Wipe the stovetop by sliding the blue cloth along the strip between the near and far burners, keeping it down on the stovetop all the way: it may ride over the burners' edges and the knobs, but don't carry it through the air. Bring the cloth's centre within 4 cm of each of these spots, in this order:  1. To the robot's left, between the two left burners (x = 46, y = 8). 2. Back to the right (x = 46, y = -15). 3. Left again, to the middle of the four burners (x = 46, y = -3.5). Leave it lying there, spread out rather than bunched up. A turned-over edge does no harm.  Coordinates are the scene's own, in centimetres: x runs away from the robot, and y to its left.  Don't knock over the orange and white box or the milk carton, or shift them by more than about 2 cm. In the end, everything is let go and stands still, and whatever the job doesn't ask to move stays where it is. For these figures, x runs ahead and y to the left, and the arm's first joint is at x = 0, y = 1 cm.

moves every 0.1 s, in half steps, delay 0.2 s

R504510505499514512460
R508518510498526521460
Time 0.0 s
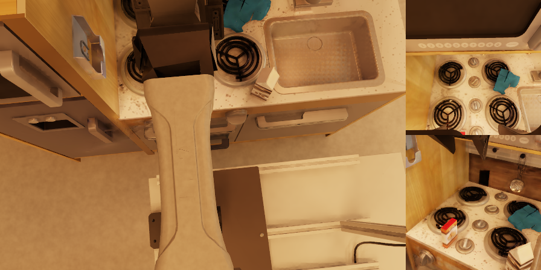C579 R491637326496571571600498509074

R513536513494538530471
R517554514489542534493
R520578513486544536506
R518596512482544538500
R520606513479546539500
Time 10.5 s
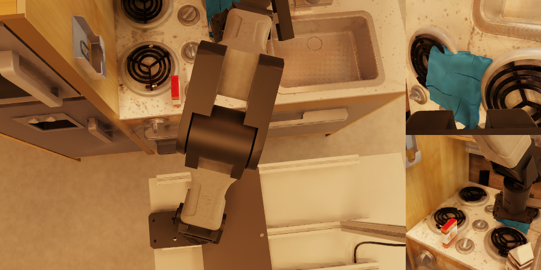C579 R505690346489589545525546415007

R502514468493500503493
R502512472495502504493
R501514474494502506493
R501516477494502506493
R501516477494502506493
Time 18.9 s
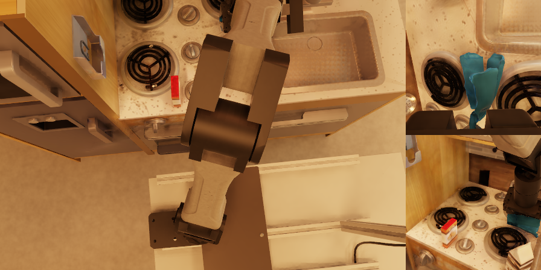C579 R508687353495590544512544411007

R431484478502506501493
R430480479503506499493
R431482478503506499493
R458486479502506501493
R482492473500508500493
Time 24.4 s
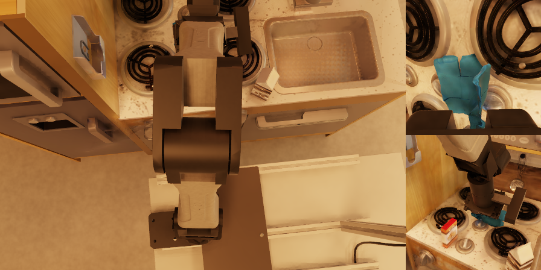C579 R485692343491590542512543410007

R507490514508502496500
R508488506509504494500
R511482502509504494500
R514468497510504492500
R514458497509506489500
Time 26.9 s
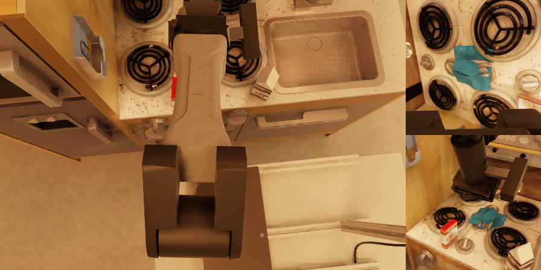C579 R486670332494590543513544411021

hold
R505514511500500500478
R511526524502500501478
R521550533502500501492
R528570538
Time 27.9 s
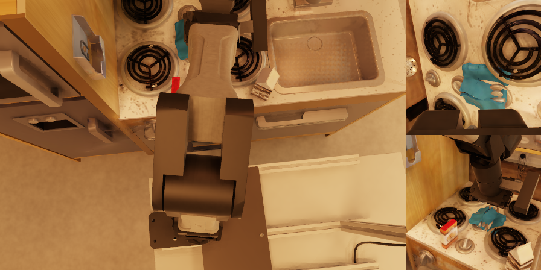C579 R493680343496587549510549414000

R510572521496494502500
R505564518496494502500
R501560506494494501500
R498548499494494501500
R497540498496494502500
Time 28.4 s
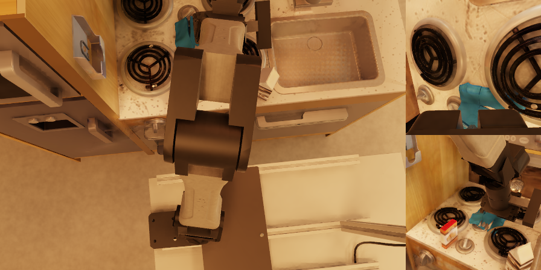C579 R496692349495587549510549414000

R495534497496494502500
R494530494494494501500
R494526498493494503500
R492522504494494501500
R493520507496496502500
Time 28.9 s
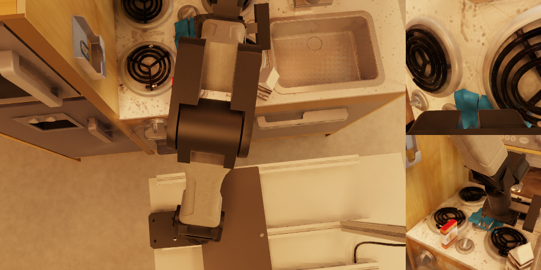C579 R497696351495587549510550414000

R491520506494496501500
R491520503493496503500
R491520503493496503500
R492518497492496502500
R491516492492496502500
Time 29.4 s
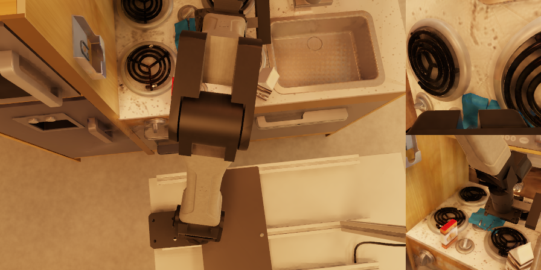C579 R497696355495586551511551414000

R492500487493496503500
R492488483493496503500
R491458474493496503500
R487426472496496499500
R482394469
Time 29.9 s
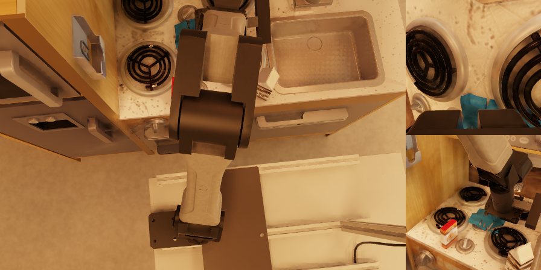C579 R497697353494589546510546412000

R481380468506496499500
R477394463
R471414461499496497500
R475448476
R484472492
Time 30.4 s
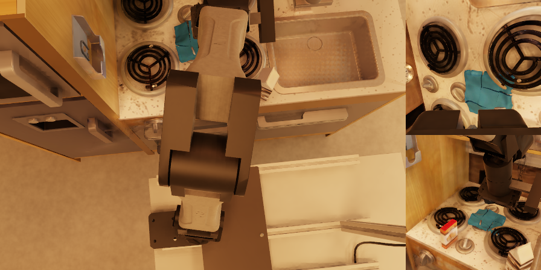C579 R495678344494590543511543411000

R492488497
R494494494
R492494494
R492494494
R492492497
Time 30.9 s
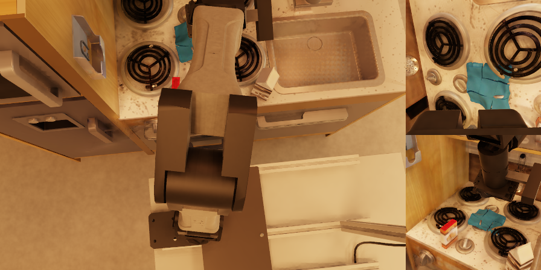C579 R493674343494590543511543411000

R497492498
R498494499
hold
hold
hold
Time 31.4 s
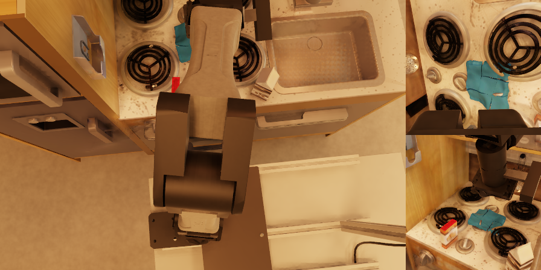C579 R492673342494590543512543411000

hold
R510516485493488500500
R519532472488476499500
R528552461485466497500
R536570454481460497500
R528576454479464498500
R522588452478462497500
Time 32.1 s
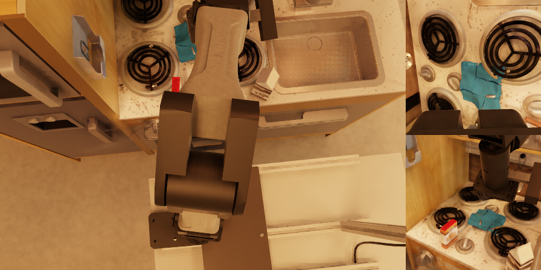C579 R495675339492592539521540411000

R519592453479460498500
R514580457481468499500
R509578461481470499500
R506574466484470499500
R503572473486478500500
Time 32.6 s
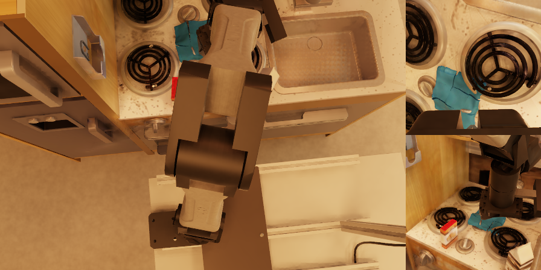C579 R499686333489595528540530413000

R502560482489486502500
R502544494493494503500
R502536501493500503500
R502532508493504503500
R503526517493508503500
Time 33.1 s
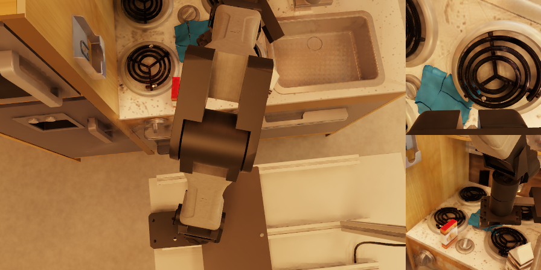C579 R500693331488597523549526416000

R506524513495508504500
R505524511493510503500
R503528507493510503500
R503528509493510503500
R503526509493512503500
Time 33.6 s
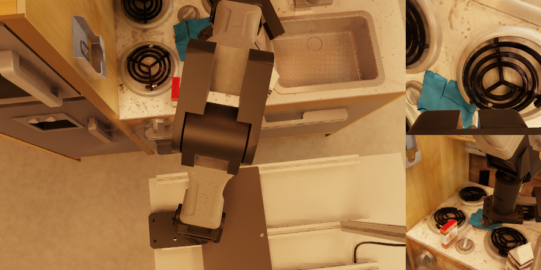C579 R500693334489596524546526415000

R504526512493514503500
R503526507492510502500
R502528501492506502500
R501528498492504502500
R500530493492502502500
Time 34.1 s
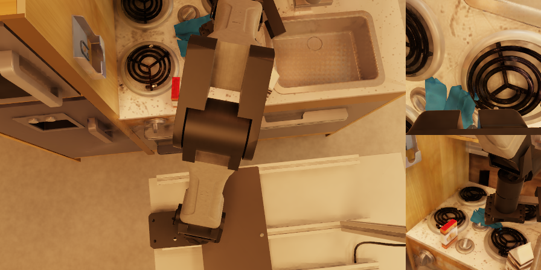C579 R500693338489596525540527413000

R500528493492502502500
R500528493492502502500
R500524493494500501500
R499514497
R501506498
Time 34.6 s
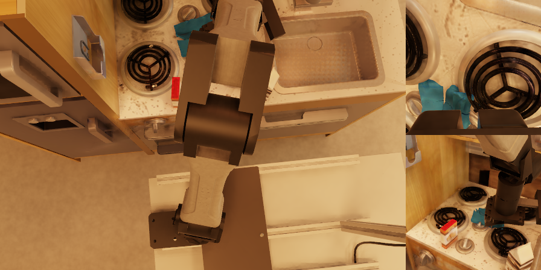C579 R501695337489597523539525411000

R500504500
hold
hold
hold
hold
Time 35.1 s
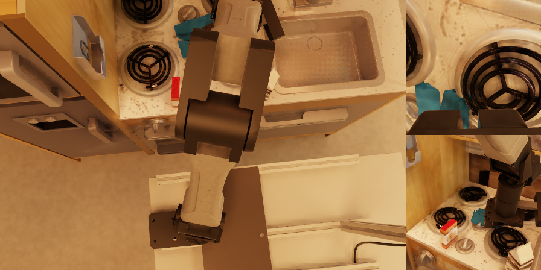C579 R500696337489597522539524411000

hold
hold
R502502501
R501502506
R501500510
R503496514
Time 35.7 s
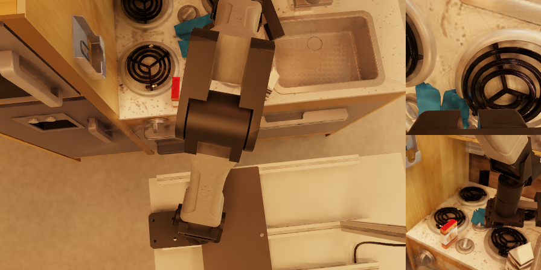C579 R500697337489597522539524411000

R503492514
R502492511
R502488501
R500484493
R499462490503504502500
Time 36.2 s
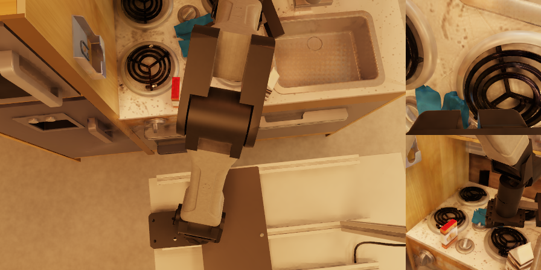C579 R501697338489597522539524411000

R498438484508508503500
R492408490516518506515
R485384497524526507515
R476380508528536509527
R469386511527540511512
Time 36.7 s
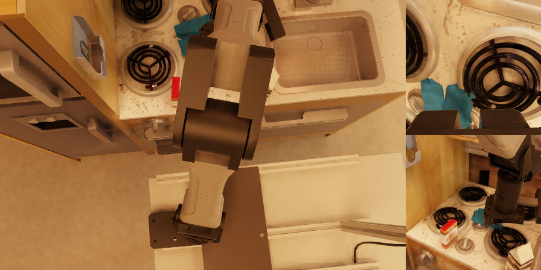C579 R500691337490596525536527411010

R466414511521536509507
R471438507516532508500
R486464500508522506500
R494478494505514503500
R500484493503508502500
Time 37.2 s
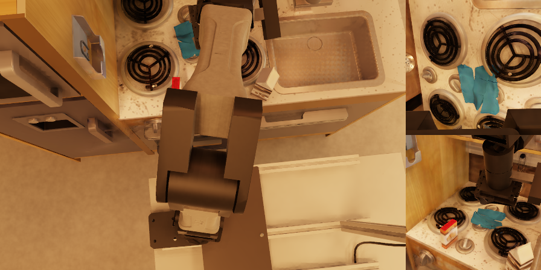C579 R495674340492591541517542411030

R498484492503506499500
R498482492
R498482492
R497486493
R497492493
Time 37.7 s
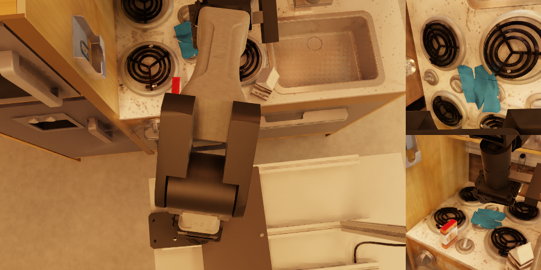C579 R495673340493591541512542410030

R497500493
R498502496
hold
hold
hold
